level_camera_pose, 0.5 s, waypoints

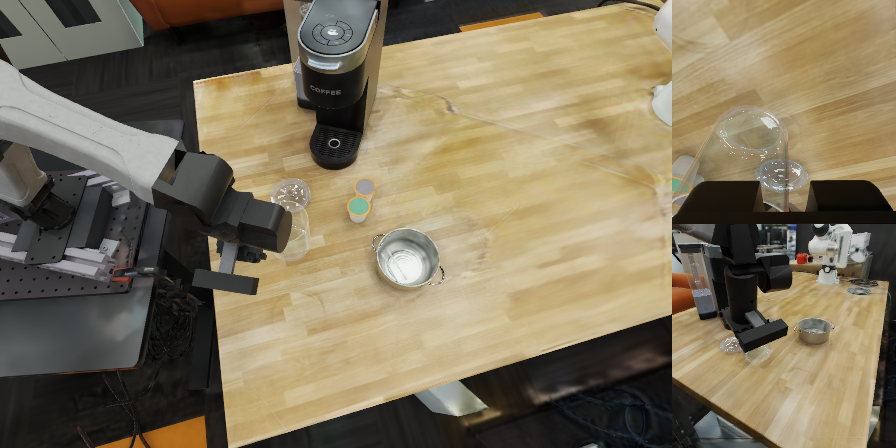R -136 549 299, 9 96 27, -98 5 17, 6. Camera 664, 0 89 45, 100 1 0
R466637325509596527402505517006

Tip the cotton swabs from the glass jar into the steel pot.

R465642326505596528401500517001
